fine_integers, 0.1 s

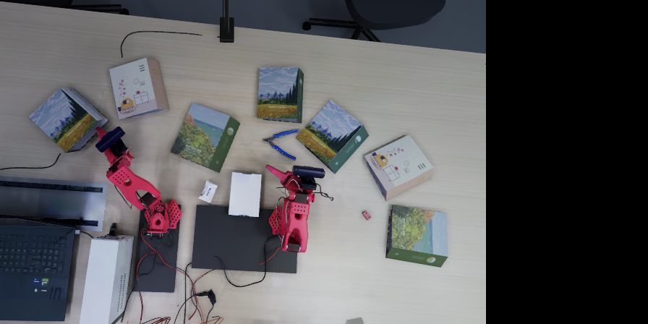R 126 -197 38, 48 -5 -88, -41 -89 -18, 115. L 225 419 15, 66 68 -32, 48 -4 88, 7. Camera -3 -5 945, 17 -4 -98, 6 -100 5
12607,-19672,3798,-28967,7040,-7516,11520,22490,41900,1506,12965,20062,16743,683

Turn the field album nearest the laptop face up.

12607,-19672,3798,-28967,7040,-7516,11520,21302,41243,1648,13391,20722,15835,1068
